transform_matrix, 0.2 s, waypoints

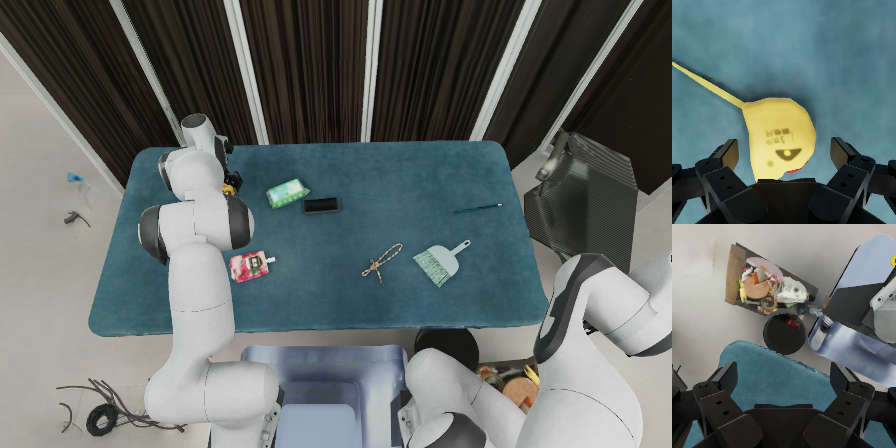R 166 -525 299, -1 4 -100, -49 87 4, 85. L 687 425 34, -2 -1 -100, -12 -99 1, 85. Camera -96 -9 1209, 49 3 -87, 4 -100 -1
right matrix: -0.874 -0.486 -0.014 0.166 -0.486 0.873 0.035 -0.525 -0.005 0.038 -0.999 0.299; gripper: 0.085
left matrix: 0.993 -0.119 -0.019 0.687 -0.119 -0.993 -0.010 0.425 -0.017 0.012 -1.000 0.034; gripper: 0.085

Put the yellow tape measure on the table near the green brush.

right matrix: -0.874 -0.486 -0.014 0.166 -0.486 0.873 0.036 -0.525 -0.005 0.038 -0.999 0.299
left matrix: 0.994 -0.109 -0.001 0.690 -0.109 -0.994 -0.008 0.427 -0.001 0.008 -1.000 0.026
